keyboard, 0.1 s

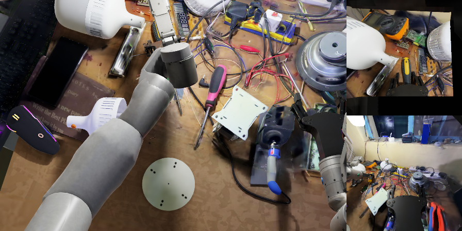R 288 819 269, -6 27 96, 100 0 6, 72. L -32 988 472, -16 79 59, 96 0 26, 46. Camera 1009, 0 96 27, 100 0 0

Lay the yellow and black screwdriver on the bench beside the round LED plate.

L> s1 x1
